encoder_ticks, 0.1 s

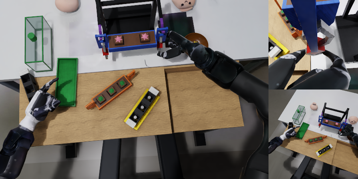R joints -81 -37 95 23 70 17 -5, 577 -92 134, -6 72 -69, 100 -1 -10, 33, tips -4 92 169, -4 144 185, -15 93 120, -33 96 122, -55 97 120. L joints -12 55 -25 0 -78 -5 -11, 432 263 167, 15 -90 42, 97 5 -24, 76, tips -2 94 161, -3 191 161, 8 104 106, 27 105 107, 46 109 109. Camera 223 20 1014, 23 -2 -97, -7 -100 0
1129,1622,3129,2307,2848,2238,1996,33,-4,92,169,-4,144,185,-15,93,120,-33,96,122,-55,97,120,1911,2674,1760,2048,1155,1995,1928,76,-2,94,161,-3,191,161,8,104,106,27,105,107,46,109,109

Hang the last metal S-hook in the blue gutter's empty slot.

1142,1619,3133,2293,2825,2209,1964,0,-3,92,169,-4,144,185,-15,93,120,-33,96,122,-55,97,120,1911,2674,1760,2048,1155,1995,1928,81,-2,94,161,-3,191,161,8,104,106,27,105,107,46,109,109
